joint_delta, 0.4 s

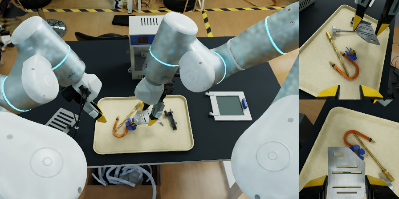R joints -125 42 -19 116 -55 62 28, 609 12 80, -12 33 -94, 95 31 -1, 61. L joints 121 64 36 126 36 68 -27, 595 173 102, -2 -44 -90, -88 -41 23, 31. Camera 76 26 857, 62 -3 -79, -4 -100 1

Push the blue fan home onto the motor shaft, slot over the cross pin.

R508514503500508495493459 L500500500500500500500499
